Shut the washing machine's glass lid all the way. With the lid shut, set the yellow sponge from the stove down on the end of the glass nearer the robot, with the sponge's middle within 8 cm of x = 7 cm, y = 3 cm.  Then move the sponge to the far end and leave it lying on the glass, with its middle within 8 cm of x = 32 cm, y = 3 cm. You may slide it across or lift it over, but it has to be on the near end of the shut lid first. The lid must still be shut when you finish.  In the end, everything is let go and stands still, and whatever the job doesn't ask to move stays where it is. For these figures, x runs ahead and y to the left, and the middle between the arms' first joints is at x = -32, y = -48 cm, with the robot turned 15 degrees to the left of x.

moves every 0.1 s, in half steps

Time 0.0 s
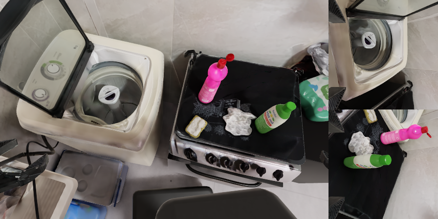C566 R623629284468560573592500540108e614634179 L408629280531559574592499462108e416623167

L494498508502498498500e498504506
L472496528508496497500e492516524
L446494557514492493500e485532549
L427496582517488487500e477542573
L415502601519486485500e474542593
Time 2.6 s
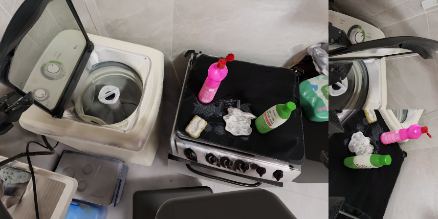C566 R623629284468560573592500540108e614634179 L380634326512540591597515480029e411639202

L536508494501506510500
L536508494501506510500
L534508494501506512500
L537508492501506514500
L537508492501506514500
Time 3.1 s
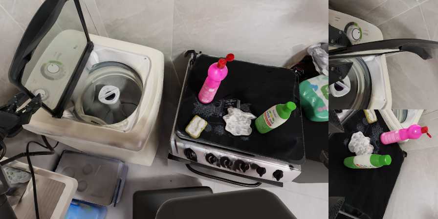C566 R623629284468560573592500540108e614634179 L388634325511540591593527477028e414640197

L534508494501506510500
L532508494501506510500
L530510494499506512500
L533512492499506512500
L533510492501506512500
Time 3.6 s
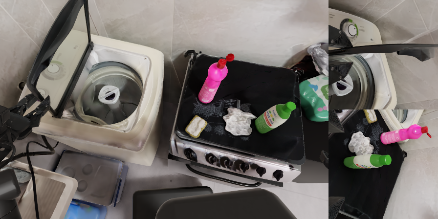C566 R623629284468560573592500540108e614634179 L395635323511540591589537473028e416640193

L528510494501506512500
L528512494499506512500
L531514492497506512500
L528512494499506512500
L526510494501506514500
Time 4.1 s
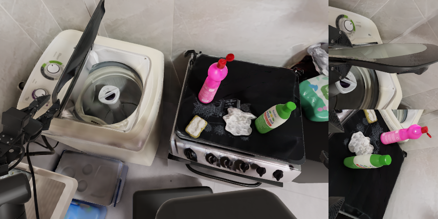C566 R623629284468560573592500540108e614634179 L402638322512542590583545468028e417639188

L526508494501506514500
L528510494499506512500
L526510496499504512500
L526510496499506514500
L528508496499506514500
